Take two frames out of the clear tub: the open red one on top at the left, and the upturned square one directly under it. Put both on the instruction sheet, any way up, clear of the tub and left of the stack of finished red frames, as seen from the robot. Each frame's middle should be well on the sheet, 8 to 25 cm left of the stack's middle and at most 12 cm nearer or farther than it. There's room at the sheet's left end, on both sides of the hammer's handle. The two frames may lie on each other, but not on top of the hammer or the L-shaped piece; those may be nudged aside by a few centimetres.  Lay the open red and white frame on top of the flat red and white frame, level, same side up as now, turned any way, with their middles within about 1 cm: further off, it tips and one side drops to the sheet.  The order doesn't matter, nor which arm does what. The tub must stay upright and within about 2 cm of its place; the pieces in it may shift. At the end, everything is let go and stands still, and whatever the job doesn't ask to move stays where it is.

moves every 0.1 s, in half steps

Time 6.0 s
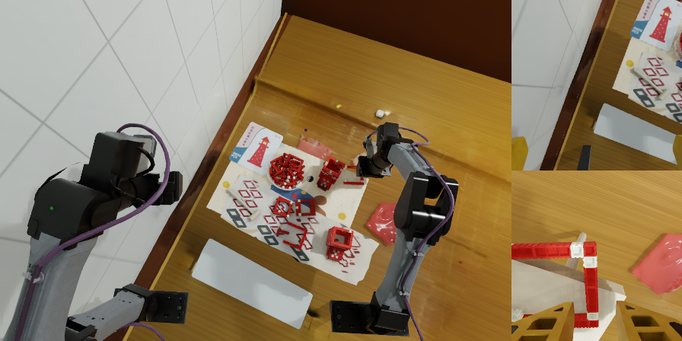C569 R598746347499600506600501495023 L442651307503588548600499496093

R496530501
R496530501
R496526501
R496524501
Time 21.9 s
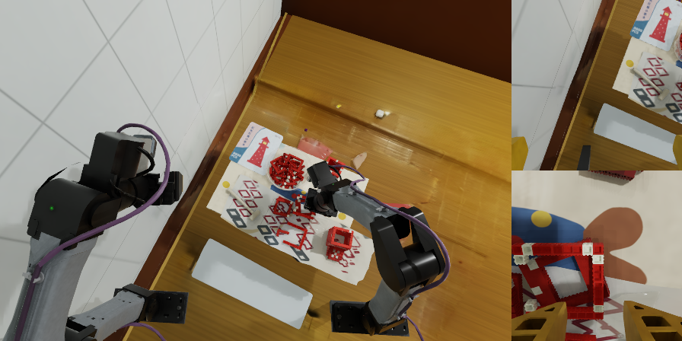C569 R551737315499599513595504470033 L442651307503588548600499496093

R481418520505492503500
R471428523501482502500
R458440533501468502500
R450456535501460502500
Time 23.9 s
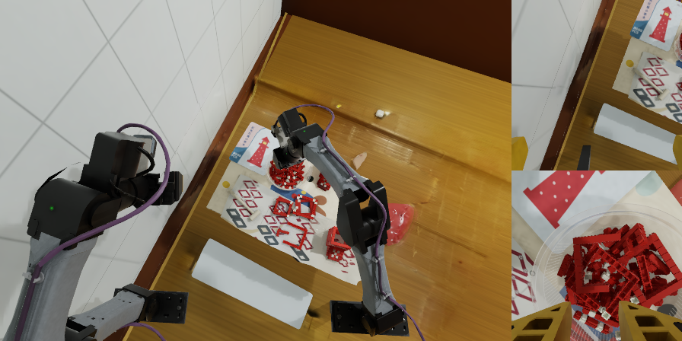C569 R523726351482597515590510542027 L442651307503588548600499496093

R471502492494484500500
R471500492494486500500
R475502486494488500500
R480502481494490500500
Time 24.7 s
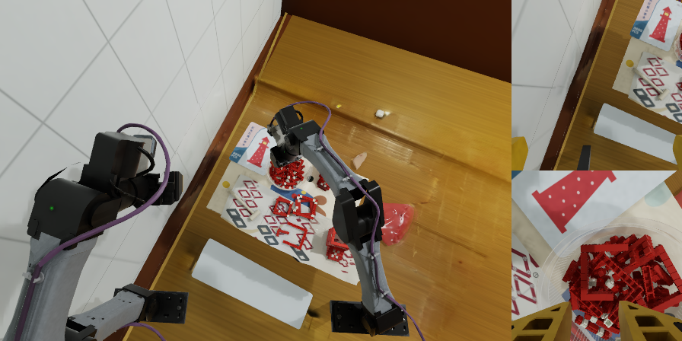C569 R520726352481597513588511547027 L442651307503588548600499496093

R485502484494496500500
R491500490
R497500497
hold
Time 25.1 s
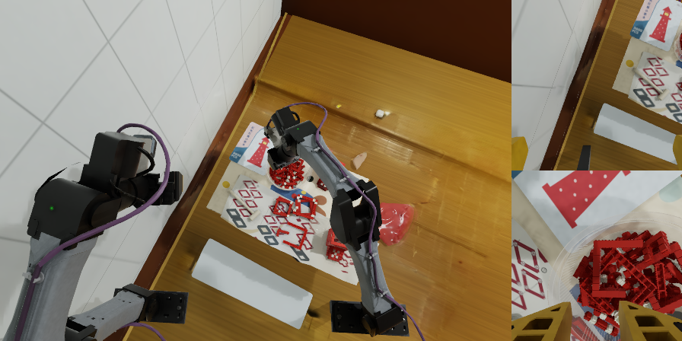C569 R518726350481598510587512548027 L442651307503588548600499496093

hold
hold
R497520497502500501495
R494538493502500501495
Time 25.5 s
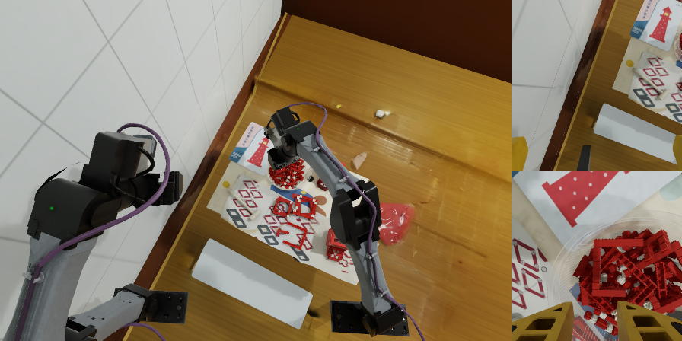C569 R519728349482598509587512548023 L442651307503588548600499496093

R495538491
R490534501
R486530515507500504500
R488536516505502503500
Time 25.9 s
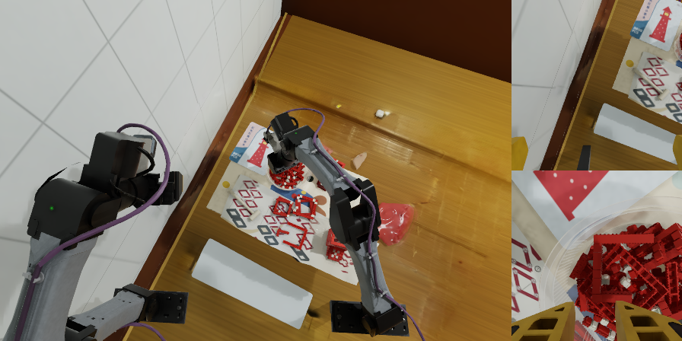C569 R519732348482598508587512548022 L442651307503588548600499496093

R491542511
R491538511
R490520515
R489512518507502502500
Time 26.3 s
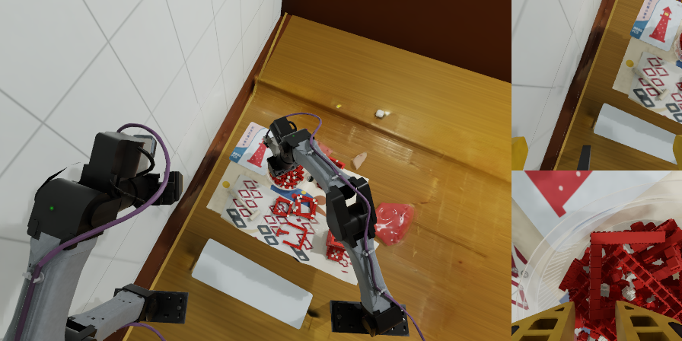C569 R519738347483598505587512548022 L442651307503588548600499496093

R487510520507502502500
R489514518507502502500
R490514515
R491510513
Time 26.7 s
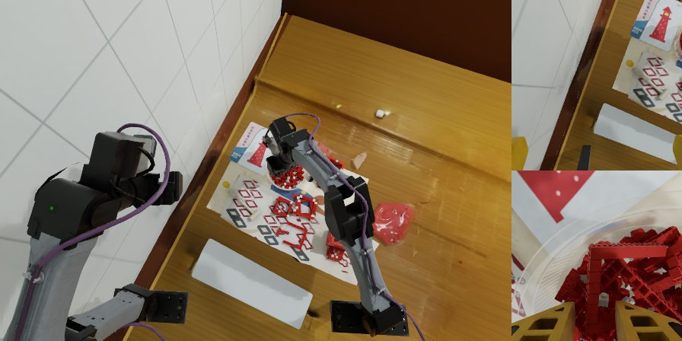C569 R519740348483598505587512548022 L442651307503588548600499496093

R489508514505502503500
R489506514505502503500
R489502514507502502500
R493500510507502502500
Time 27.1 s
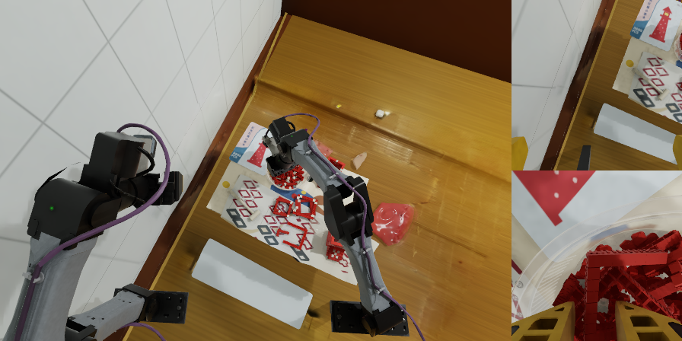C569 R518741349483598505587512548022 L442651307503588548600499496093

R493500510505502503500
R493500510505500503500
R492500509
R494500508
R495502506
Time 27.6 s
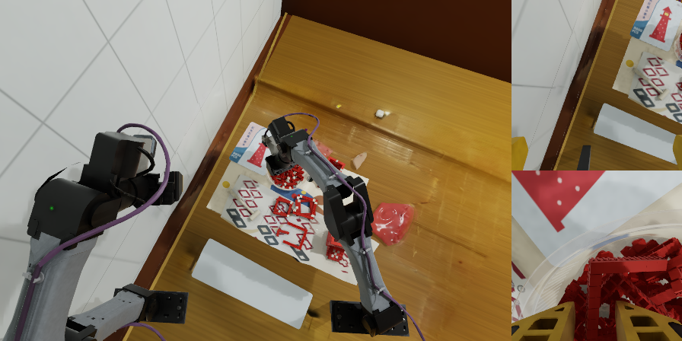C569 R517741350482598507587512548022 L442651307503588548600499496093

hold
hold
hold
hold
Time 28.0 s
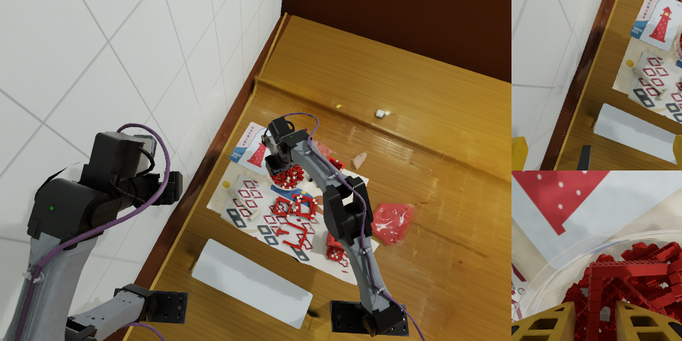C569 R517741350482598507587512549022 L442651307503588548600499496093

hold
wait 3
R502500499500502500495
R502500499500502500495
R502500499500502500490
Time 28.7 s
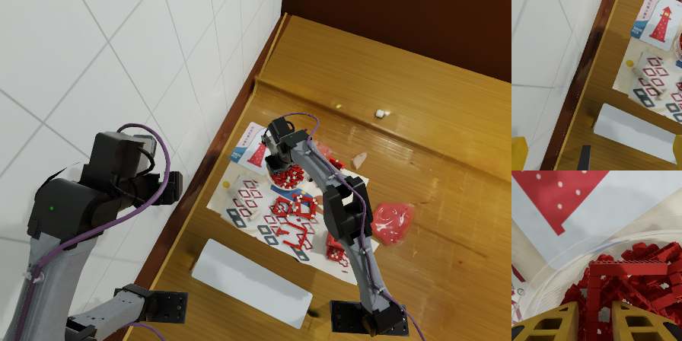C569 R517741350482598508587512548016 L442651307503588548600499496093

R502500499500502500491
R501500498499500498493
R503500495499500498495
R503500495499500498495
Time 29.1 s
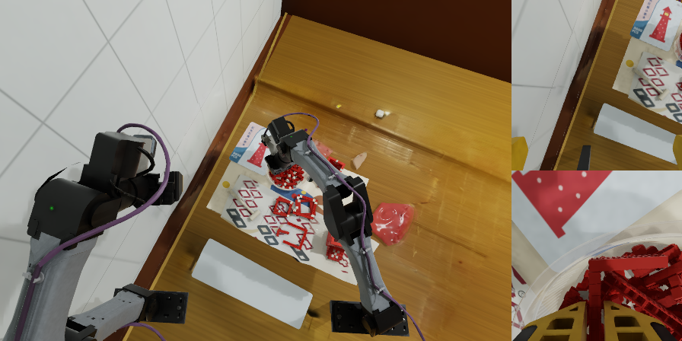C569 R517741350482598508587512548007 L442651307503588548600499496093

R503500495499500498495
R503500495499500498495
R503500495499500498495
R503500495499500498505
R503500497
R503500497
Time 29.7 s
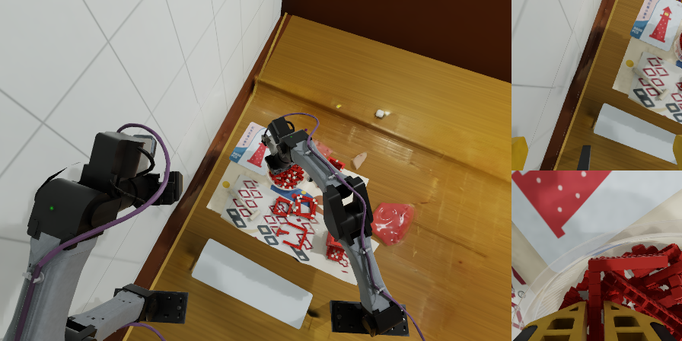C569 R517741350482598508587512548006 L442651307503588548600499496093

R503500495
R503500495
R503500497
R503500497
R503500495
R503494497
R503490497
R503476497502500499500
R501464498
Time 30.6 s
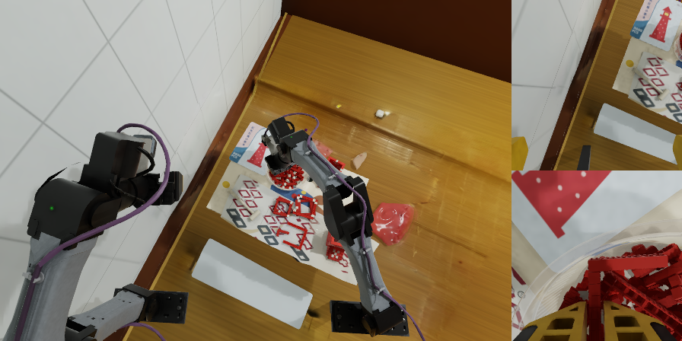C569 R517741350481598508587512548007 L442651307503588548600499496093

R502444499507500502500
R501426502509500504500
R499410504512500505500
R495396512517500508500
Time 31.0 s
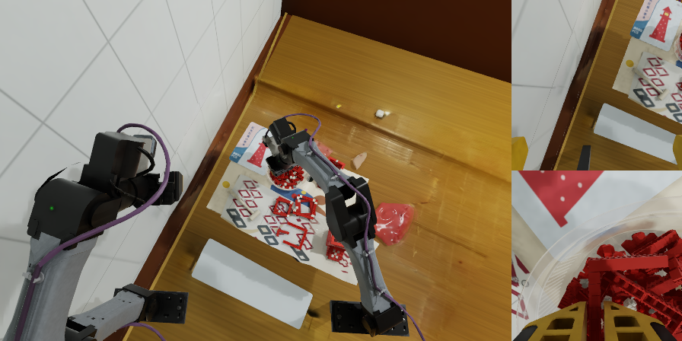C569 R518738349481598508587512548007 L442651307503588548600499496093

R494406514516500506500
R495426512512500505500
R495446512509500504500
R496456509507500502500
